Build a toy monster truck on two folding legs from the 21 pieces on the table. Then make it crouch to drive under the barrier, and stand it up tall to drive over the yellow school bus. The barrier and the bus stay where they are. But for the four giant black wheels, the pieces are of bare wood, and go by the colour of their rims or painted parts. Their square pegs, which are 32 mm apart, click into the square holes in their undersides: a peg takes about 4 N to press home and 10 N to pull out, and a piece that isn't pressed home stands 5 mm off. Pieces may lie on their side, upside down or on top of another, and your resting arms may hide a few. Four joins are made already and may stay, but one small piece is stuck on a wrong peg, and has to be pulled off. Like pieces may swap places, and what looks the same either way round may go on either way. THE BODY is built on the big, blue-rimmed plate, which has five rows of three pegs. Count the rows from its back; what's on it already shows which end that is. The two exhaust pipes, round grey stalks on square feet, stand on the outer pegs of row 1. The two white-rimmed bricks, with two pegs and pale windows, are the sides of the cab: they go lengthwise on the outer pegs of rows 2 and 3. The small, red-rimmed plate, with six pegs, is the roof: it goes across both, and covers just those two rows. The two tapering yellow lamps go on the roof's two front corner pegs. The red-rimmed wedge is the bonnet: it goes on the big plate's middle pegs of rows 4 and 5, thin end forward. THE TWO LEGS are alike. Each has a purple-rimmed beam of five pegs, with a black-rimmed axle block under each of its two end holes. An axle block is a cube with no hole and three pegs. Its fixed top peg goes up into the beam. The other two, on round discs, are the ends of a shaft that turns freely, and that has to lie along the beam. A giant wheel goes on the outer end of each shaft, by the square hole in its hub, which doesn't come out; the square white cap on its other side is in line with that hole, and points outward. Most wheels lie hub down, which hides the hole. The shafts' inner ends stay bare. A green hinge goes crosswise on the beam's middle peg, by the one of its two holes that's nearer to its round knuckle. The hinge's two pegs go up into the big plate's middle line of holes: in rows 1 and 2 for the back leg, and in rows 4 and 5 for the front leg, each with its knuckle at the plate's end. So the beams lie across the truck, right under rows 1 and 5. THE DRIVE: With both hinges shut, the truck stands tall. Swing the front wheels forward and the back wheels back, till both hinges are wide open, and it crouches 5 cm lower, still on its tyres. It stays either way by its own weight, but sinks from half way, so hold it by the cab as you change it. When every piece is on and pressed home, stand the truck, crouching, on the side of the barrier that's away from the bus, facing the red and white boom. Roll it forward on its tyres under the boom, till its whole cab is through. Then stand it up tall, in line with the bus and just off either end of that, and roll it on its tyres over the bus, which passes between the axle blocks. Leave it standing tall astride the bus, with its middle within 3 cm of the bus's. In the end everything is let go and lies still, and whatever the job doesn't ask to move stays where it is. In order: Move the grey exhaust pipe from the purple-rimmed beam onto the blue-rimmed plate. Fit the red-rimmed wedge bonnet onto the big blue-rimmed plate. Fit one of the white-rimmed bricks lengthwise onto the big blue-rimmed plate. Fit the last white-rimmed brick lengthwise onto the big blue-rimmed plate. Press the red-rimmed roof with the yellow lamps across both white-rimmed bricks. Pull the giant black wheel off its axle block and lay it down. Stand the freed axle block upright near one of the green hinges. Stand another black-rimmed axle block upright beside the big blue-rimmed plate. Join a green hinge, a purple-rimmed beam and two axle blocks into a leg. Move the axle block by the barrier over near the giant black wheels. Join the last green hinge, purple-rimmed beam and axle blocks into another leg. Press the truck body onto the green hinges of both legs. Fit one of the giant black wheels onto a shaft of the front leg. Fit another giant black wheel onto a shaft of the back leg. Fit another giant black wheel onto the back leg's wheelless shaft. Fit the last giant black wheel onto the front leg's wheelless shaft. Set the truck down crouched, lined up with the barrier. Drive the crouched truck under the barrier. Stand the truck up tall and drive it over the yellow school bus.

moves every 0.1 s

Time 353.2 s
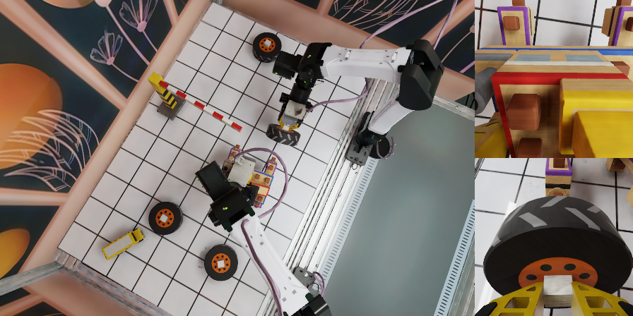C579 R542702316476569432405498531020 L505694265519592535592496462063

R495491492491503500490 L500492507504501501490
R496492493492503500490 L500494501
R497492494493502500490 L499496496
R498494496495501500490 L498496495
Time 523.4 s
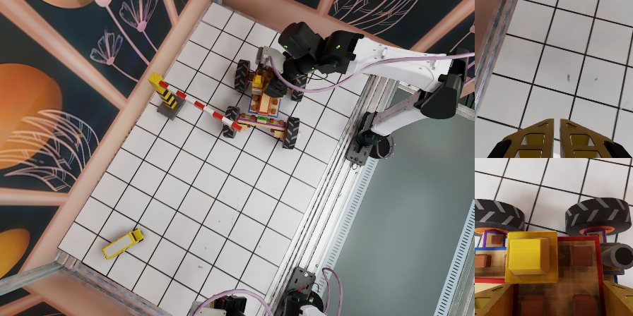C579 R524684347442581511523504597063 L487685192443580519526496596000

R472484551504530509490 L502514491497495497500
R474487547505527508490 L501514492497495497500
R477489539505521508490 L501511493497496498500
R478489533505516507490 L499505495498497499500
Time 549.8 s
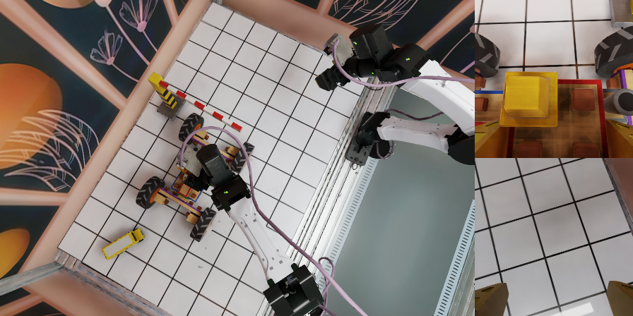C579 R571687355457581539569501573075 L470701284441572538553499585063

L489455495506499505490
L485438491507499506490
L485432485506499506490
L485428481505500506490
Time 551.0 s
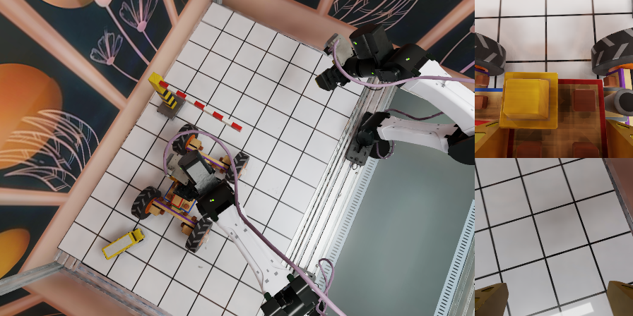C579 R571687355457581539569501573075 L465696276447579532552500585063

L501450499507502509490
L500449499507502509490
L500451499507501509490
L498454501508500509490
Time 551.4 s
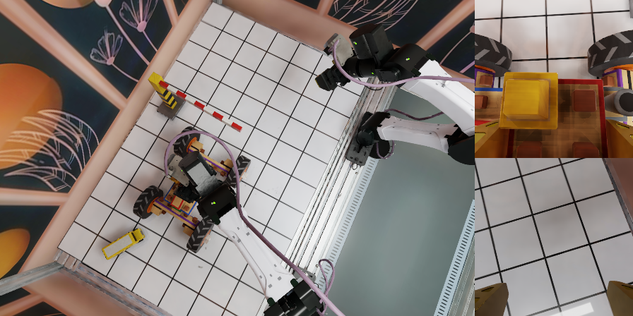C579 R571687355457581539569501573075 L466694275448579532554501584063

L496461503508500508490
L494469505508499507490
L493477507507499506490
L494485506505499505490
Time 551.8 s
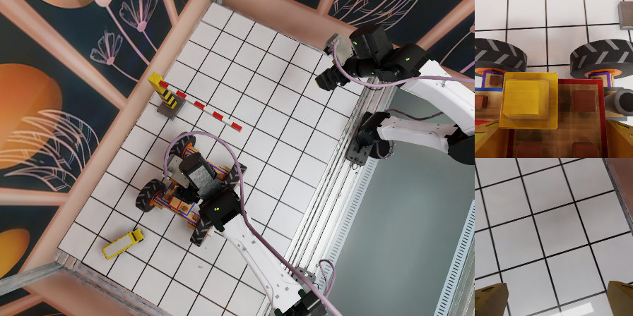C579 R571687355457581539569501573075 L467686274446576535554500584063

L494490506504499505490
L494493505504499504490
L494494504503499504490
L495495502502499503490
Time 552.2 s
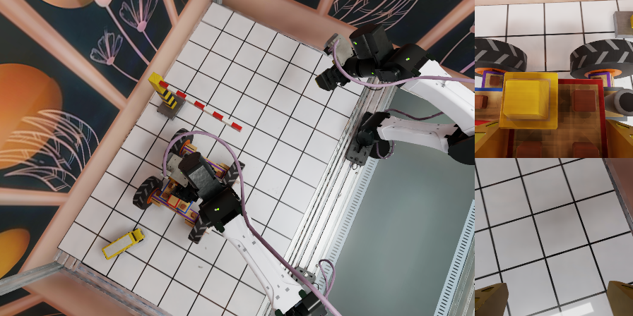C579 R571687355457581539569501573075 L466684276444574537554499584063

L497497501
L499499499
hold
hold
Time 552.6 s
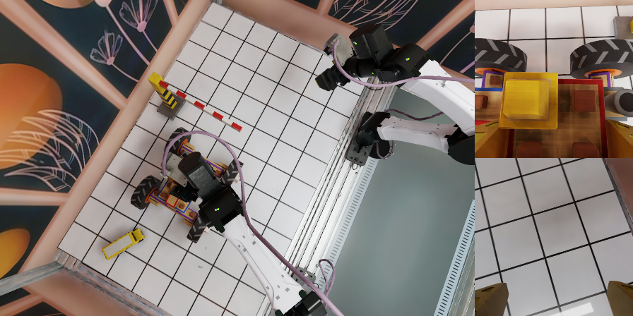C579 R571687355457581539569501573075 L465684276443573537554499584063

hold
L500502499
L501502499
L501502500
L503502500499506496490
L504502499499512493490
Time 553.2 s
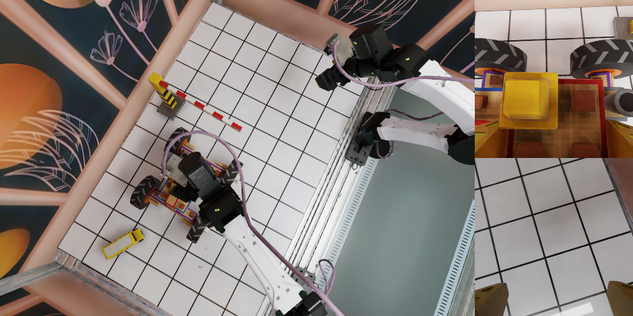C579 R571687355457581539569501573075 L465684276443573538555499584063

L502501493503520491490
L499499486507525489490
L500498474509527486490
L504503468509528484490
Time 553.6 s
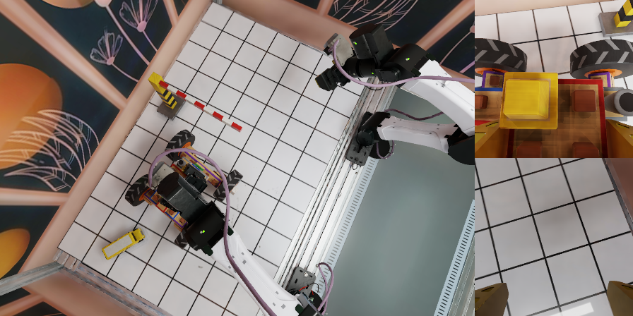C579 R571687355457581539569501573075 L462681270454574549566492575063

L510506472510529480490
L517510477511530476490
L521508483514528471490
L521500490518526468490
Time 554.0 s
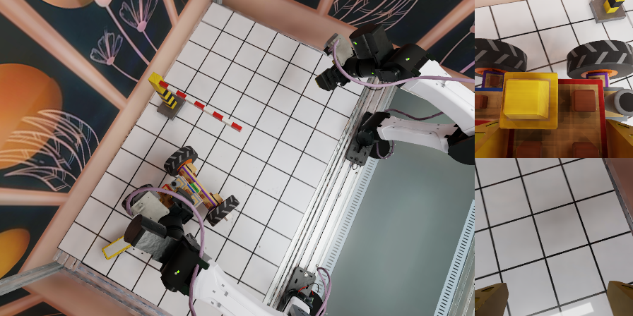C579 R571687355457581539569501573075 L457676254472573562576478561063

L515497499521521468490
L512503505521517467490
L516513509519514465490
L520518510517512463490
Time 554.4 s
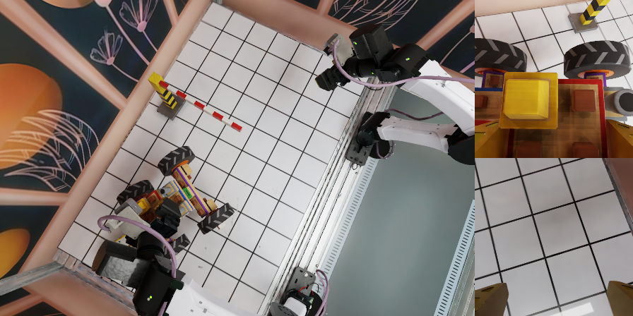C579 R571687355457581539569501573075 L452669250485566573578463550063

L519520511515510467490
L516518510513508471490
L516516510512507475490
L517515510511507476490
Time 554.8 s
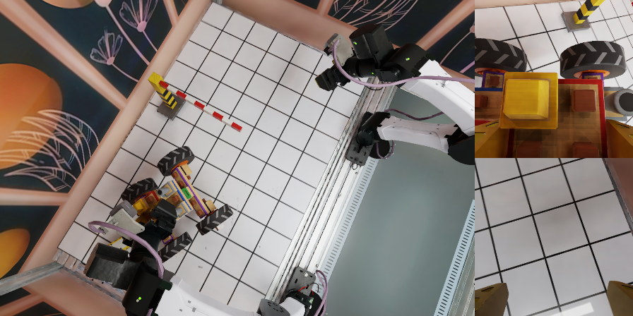C579 R571687355457581539569501573075 L451670250490565576576456548063

L519516510510507477490
L520516511510507477490
L520518511510507477490
L520518511510507477490
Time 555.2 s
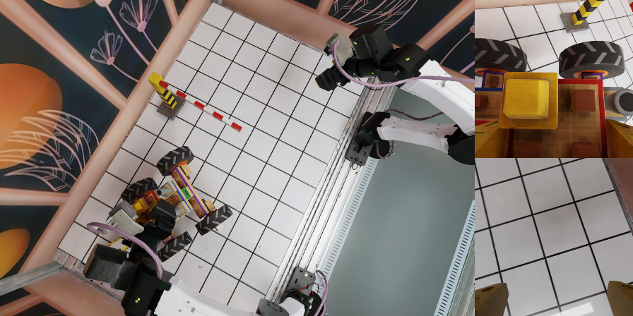C579 R571687355457581539569501573075 L451670250491564577576454547063

L520516510509507478490
L520511509508506480490
L520503508509505484490
L519493508509505488490
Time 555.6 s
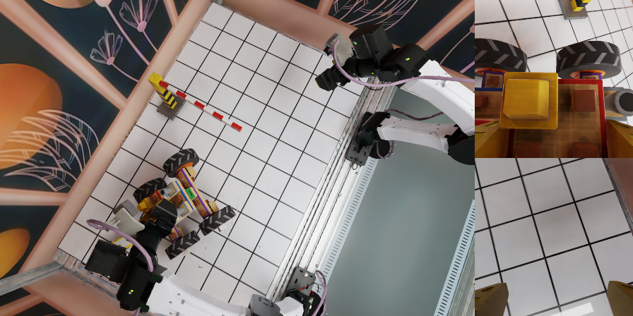C579 R571687355457581539569501573075 L452676250500564577571445545063

L516488508509504492490
L514489507508504493490
L510491506507503495490
L508492505505502497490
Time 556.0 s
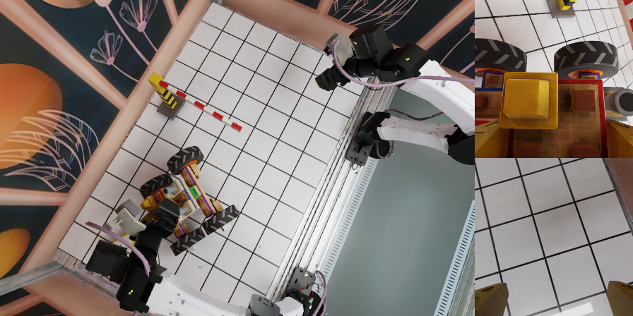C579 R571687355457581539569501573075 L454674251505560580568440541063

L505494504504501498490
L503496502
L502497501
hold
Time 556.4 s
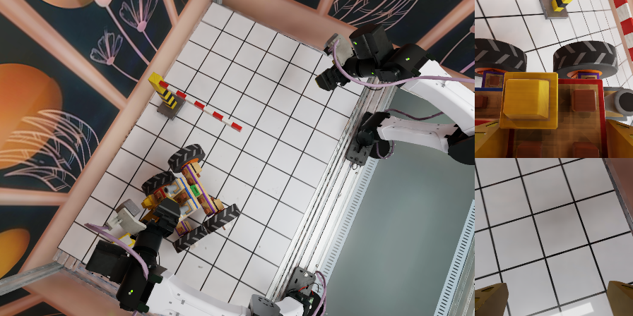C579 R571687355457581539569501573075 L455673252507558581567437539063

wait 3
L498504501500500502490
L496509502501500504490
L497522499498500501490
L499532496495499499490
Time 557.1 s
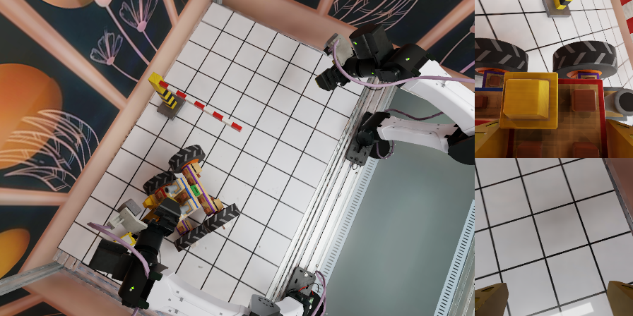C579 R571687355457581539569501573075 L455677252507557582567437538063

L501538492491498497490
L502553488487497494490
L503558486485496492490
L505558483483496490490
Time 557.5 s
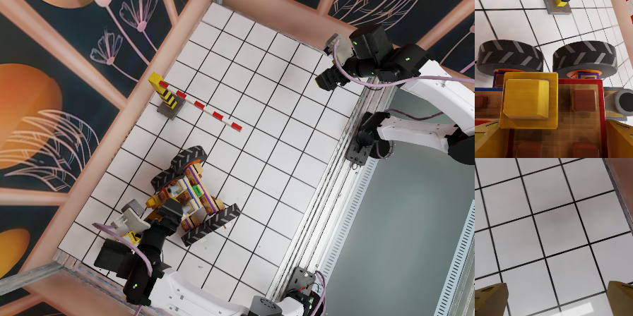C579 R571687355457581539569501573075 L456680252508556582567435537063

L502550483482496493490
L499549482481496496490
L495538485480496506490
L491527487479497516490
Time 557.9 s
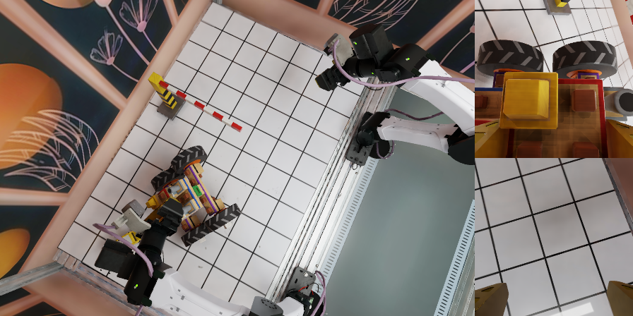C579 R571687355457581539569501573075 L455680252506557582568437538063

L489526488475497524490
L488525488473497529490
L490528489472497530490
L490530488472497530490
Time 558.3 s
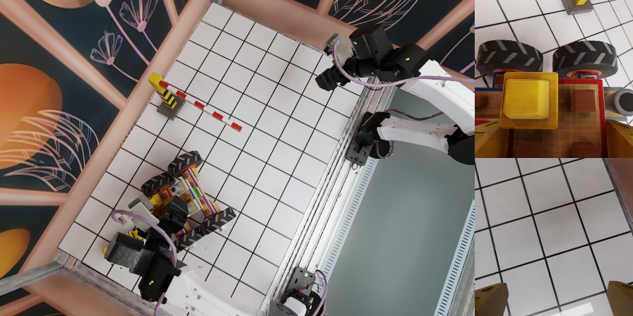C579 R571687355457581539569501573075 L457682253492568573580461545063

L488529488474497529490
L485527488476496528490
L484524488479495524490
L484521490483495521490
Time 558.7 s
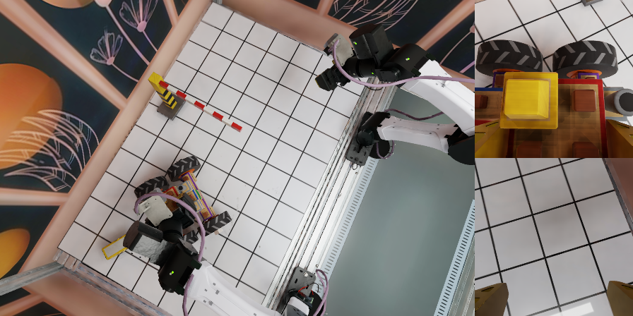C579 R571687355457581539569501573075 L459685253480573565587482547063

L486519490486495514490
L489518490489496509490
L489517490490496507490
L489516490490496507490
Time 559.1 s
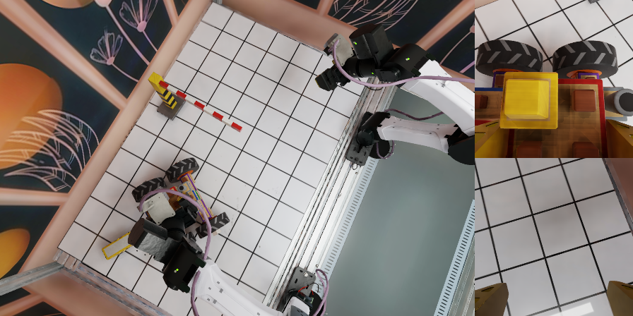C579 R571687355457581539569501573075 L459687253476574563587489547063

L489516490490496506490
L489516490490496506490
L489516491490496506490
L489516491490496506490
L489515491491496506490
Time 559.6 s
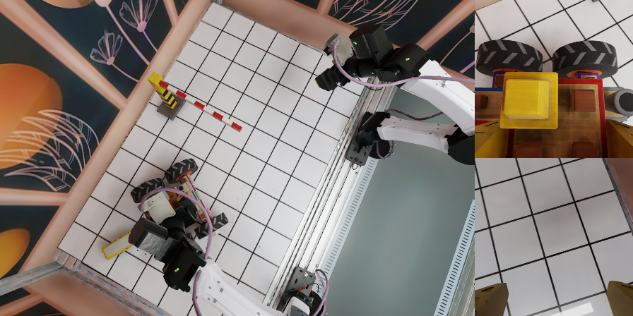C579 R571687355457581539569501573075 L458688253474574561588492547063

L491514491492496504490
L493513492493496502490
L497511494495497500490
L498510494496497499490
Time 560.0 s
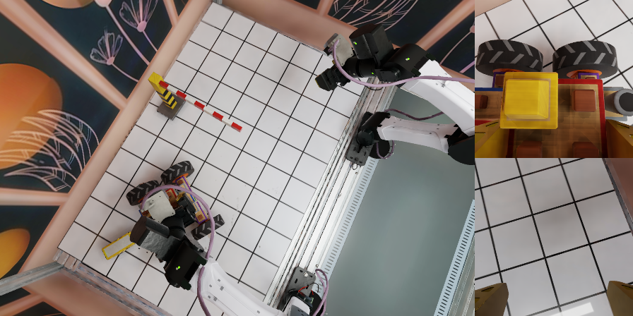C579 R571687355457581539569501573075 L456689253470575559587497549063

L498509494496497499490
L499508494497498498490
L499508494497498498490
L500508495497498498490
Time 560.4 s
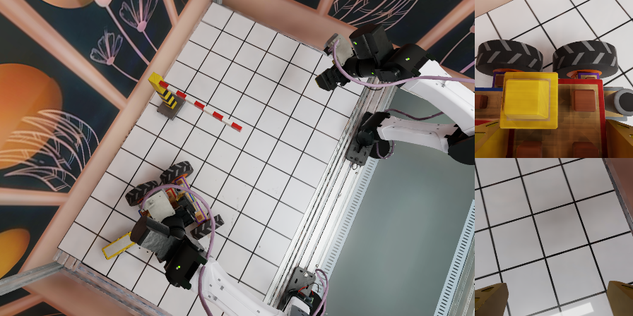C579 R571687355457581539569501573075 L456689252469575558587498549063

L501507496498498498490
L501507496498498498490
L501507496498499498490
L501507497498499498490
L502507497498499498490
L502507497498499498490
L502506497498499498490
L501506497498499498490
L501506497
L501506497
L501511493497500496490
L500517488496501494490
L489516481496502494490
L478515474496502494490
L468515469496502494490
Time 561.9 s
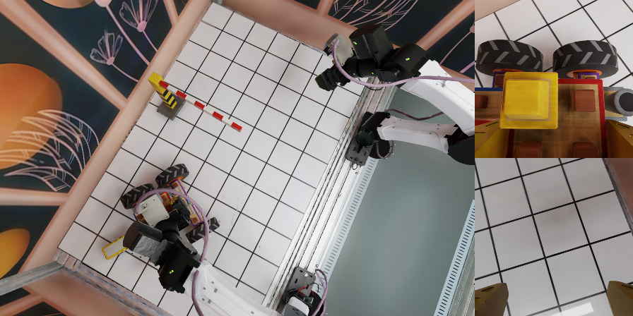C579 R571687355457581539569501573075 L453689250469575558587498549063

L466514467497502495490
L473513473497501495490
L481513480497501496490
L493513490497503496490
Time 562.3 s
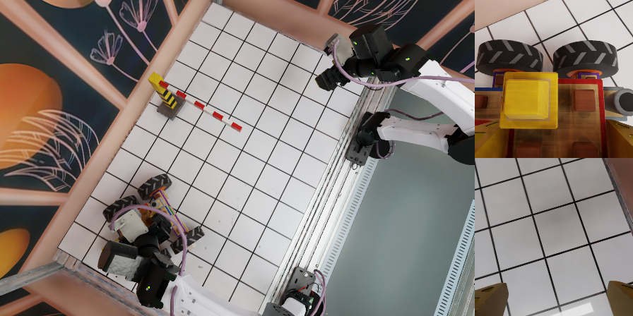C579 R571687355457581539569501573075 L439689241465575556584498554063

L501513496497504496490
L504513498497504496490
L504513498497504496490
L504513498497504496490
L504513498497504496490
L504513498497504496490
L504513498497504496490
L504513497497509495490
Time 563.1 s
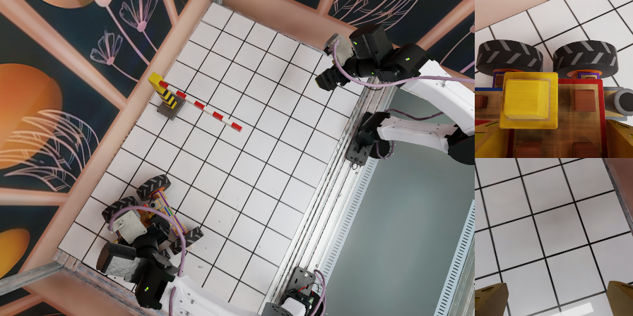C579 R571687355457581539569501573075 L439689241465575556584498554063

L503514497497513494490
L495514490497513494490
L490514485497511494490
L484515480498510494490
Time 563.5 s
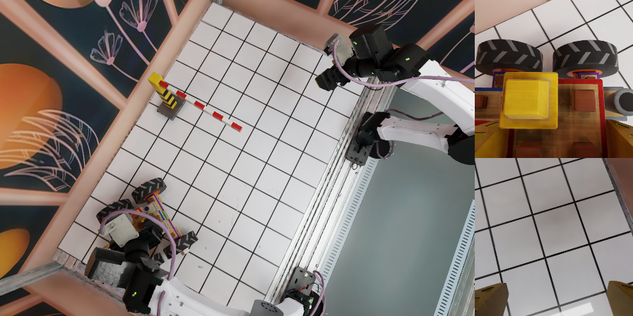C579 R571687355457581539569501573075 L433689238468576556586498552063

L482515478498510494490
L480515477499509494490
L480515476499509494490
L481510480499509495490
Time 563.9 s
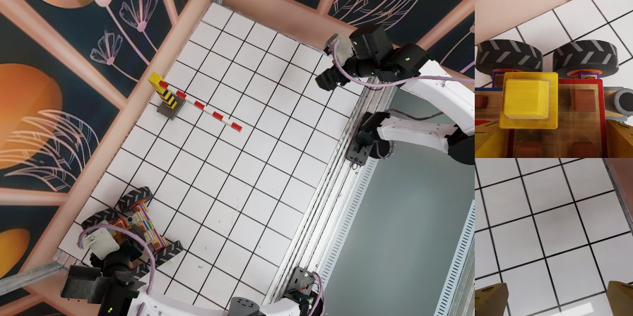C579 R571687355457581539569501573075 L422689230468576556586498551063

L482506483500508497490
L486503488500507499490
L488500493501507502490
L495500498501507502490
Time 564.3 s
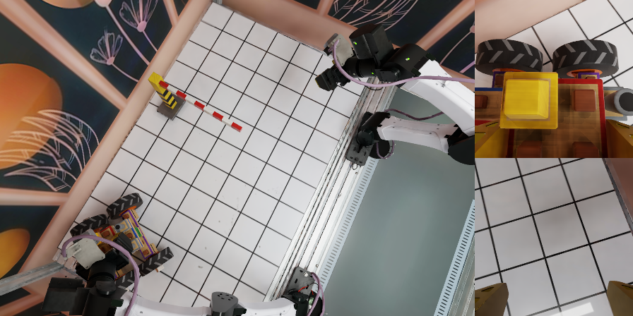C579 R571687355457581539569501573075 L415689225468576556586498551063

L500501501501507502490
L502501502501507501490
L502501502501507502490
L502500502501507502490
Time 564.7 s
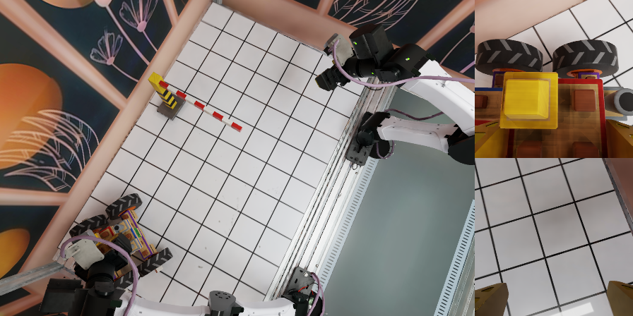C579 R571687355457581539569501573075 L415689225468576556586498551063

L502501502501507502490
L502501502501506502490
L501501502501505502490
L500501500501503501490
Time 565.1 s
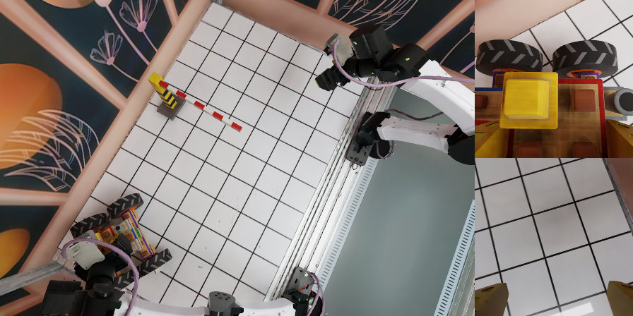C579 R571687355457581539569501573075 L415689225470575559588498548063

hold
L501501502
L501501502
hold
L501500502
hold
L500499501500500500519
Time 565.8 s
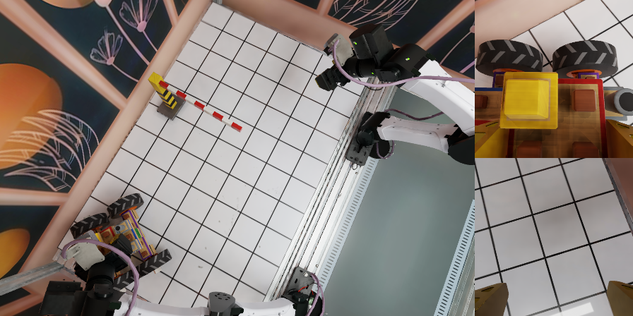C579 R571687355457581539569501573075 L415689225470575559588498547065

L500499501500500500519
L500498502500499500515
L498496502
L505487495501499499500
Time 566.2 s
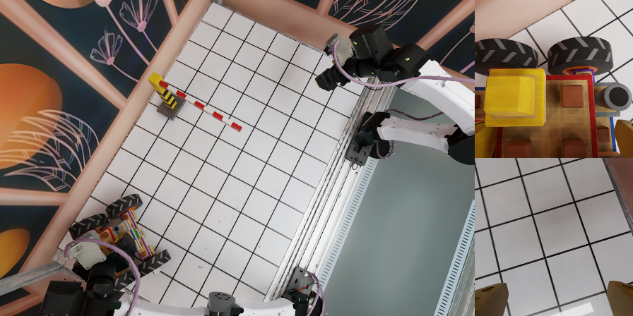C579 R571687355457581539569501573075 L416690225471576559589499545081

L512477487
L509458476502496505500
L505441466503491511500
L517430455502484512500
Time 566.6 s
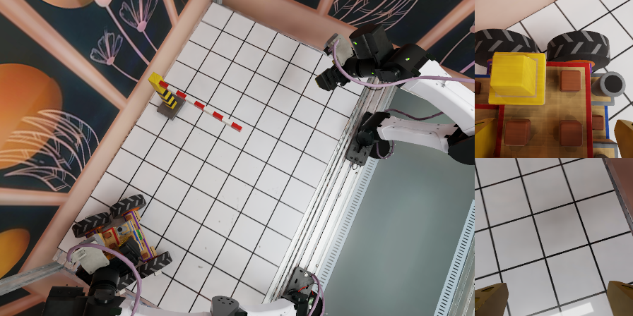C579 R571687355457581539569501573075 L419689223474577559590496544081

L526423452501478513500
L540427456501473511500
L549433463502470510500
L554447470502467508500
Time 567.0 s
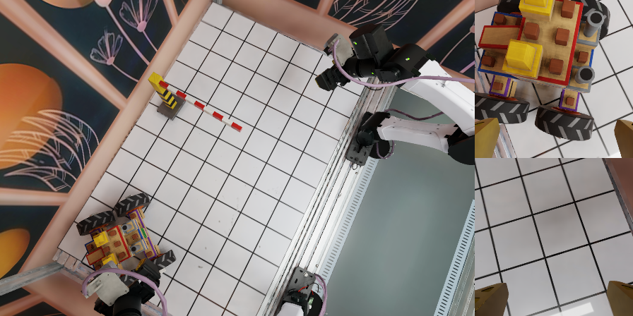C579 R571687355457581539569501573075 L439678208465581548579497562081

L555459470502465507500
L554472470503464507500
L553480471503464508500
L550488472503465509500
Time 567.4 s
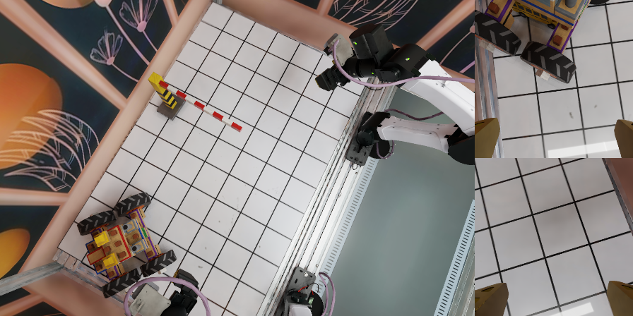C579 R571687355457581539569501573075 L463679199459585532558497581081

L547491473504465511500
L540496476504468512500
L534498479504471512500
L523497482504475513500
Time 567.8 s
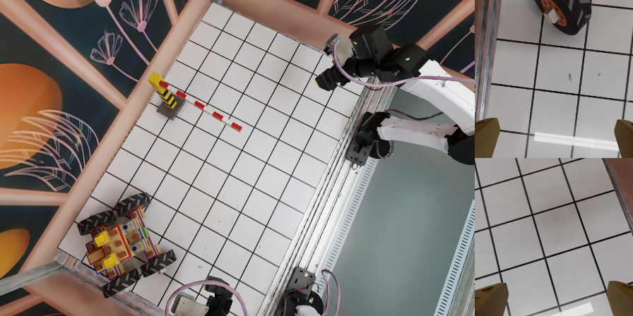C579 R571687355457581539569501573075 L482687192456588519537499593081

L516497485504477514500
L510494490505482513500
L506492495505487513500
L496484498506490513500
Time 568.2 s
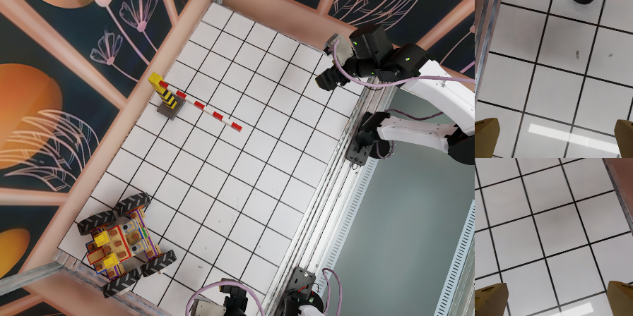C579 R571687355457581539569501573075 L491694189455588513528499596081

L489480500506491514500
L484476501505492514500
L484476502505493514500
L484475502505493514500
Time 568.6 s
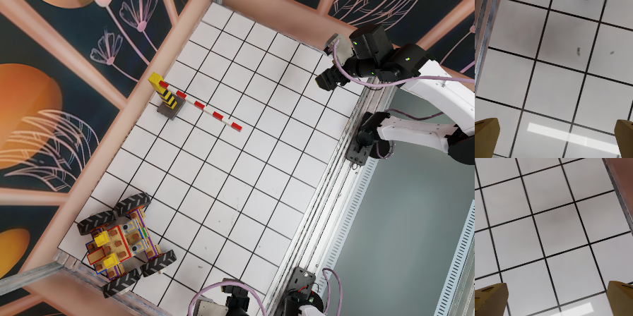C579 R571687355457581539569501573075 L492695189455588513526499596081

L484475502505493514500
L485477502505494512500
L488483501504495509500
L491488501502497506500
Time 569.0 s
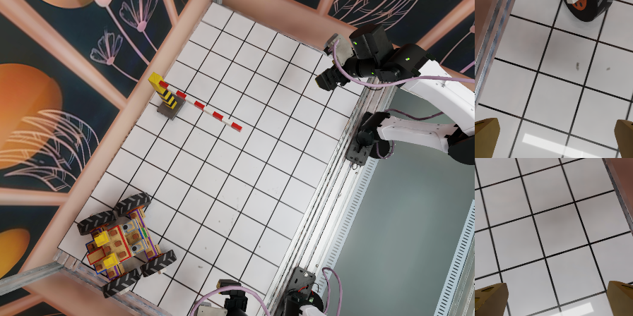C579 R571687355457581539569501573075 L489691189446583514521498598081

L494490501501498504500
L496492501
L497494500
L498496500
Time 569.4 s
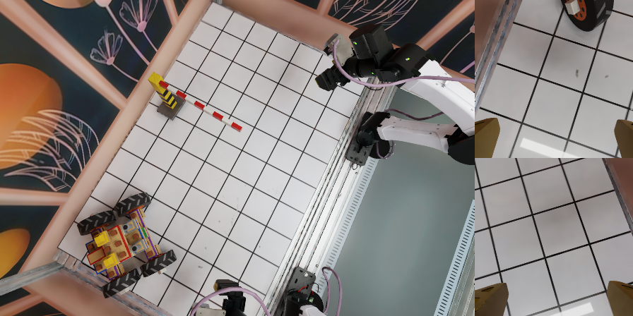C579 R571687355457581539569501573075 L488689190444582513520498598081

hold
hold
hold
hold
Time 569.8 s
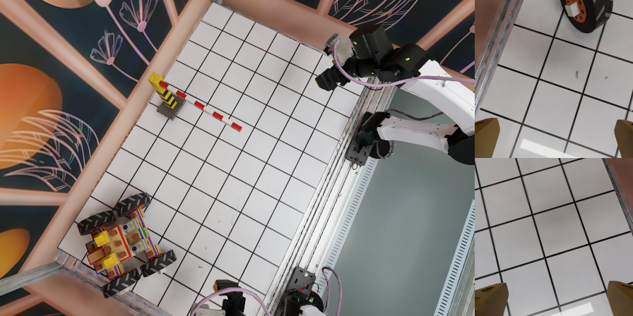C579 R571687355457581539569501573075 L487689190443581513520498598081

hold
hold
hold
hold
